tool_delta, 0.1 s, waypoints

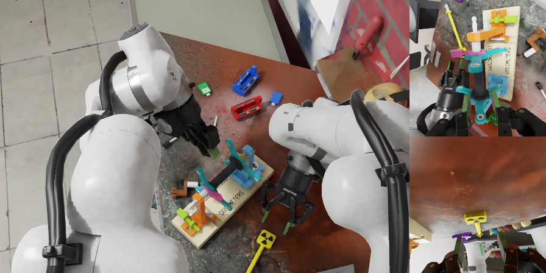R 178 1155 431, -36 69 -62, 86 -1 -51, 55. L 11 979 546, 44 84 -31, -65 53 54, 35. Camera 1208, 0 86 51, 100 0 0

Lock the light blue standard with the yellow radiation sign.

R506495506500500500501 L500500500499501499501
